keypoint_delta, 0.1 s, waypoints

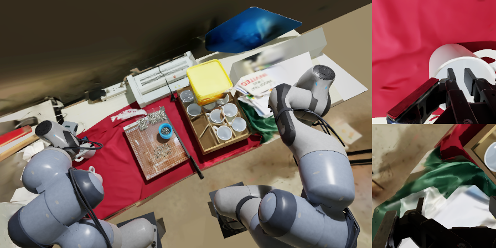R 442 920 392, 1 100 0, -93 1 38, 88. L -555 1124 273, 0 100 -1, -81 -1 -59, 20. Camera 1200, 0 94 35, 100 0 0

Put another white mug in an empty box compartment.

R500499500499502501499500502 L496506502467501480532500526
